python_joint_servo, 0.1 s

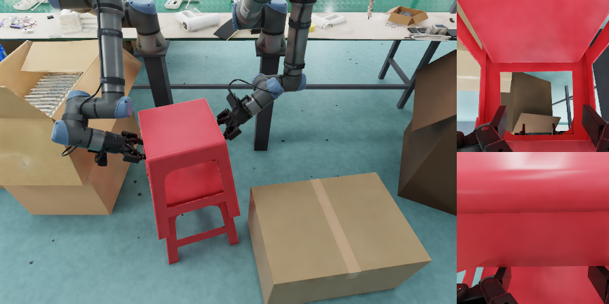R joints -262 -143 -122 10 36 -290, -557 -39 649, -27 78 -57, 95 32 0, 76. L joints -269 -149 -80 -65 141 -300, -648 219 649, 27 -77 -57, 94 33 0, 75. Camera -1394 -103 1449, 68 1 -73, 1 -100 -1
right.servo_j([-4.569, -2.495, -2.125, 0.181, 0.629, -5.058])
right.gripper.move(0.076)
left.servo_j([-4.689, -2.595, -1.389, -1.133, 2.464, -5.233])
left.gripper.move(0.075)

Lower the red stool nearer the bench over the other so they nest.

right.servo_j([-4.574, -2.651, -2.058, 0.266, 0.642, -5.062])
left.servo_j([-4.689, -2.707, -1.351, -1.058, 2.466, -5.231])
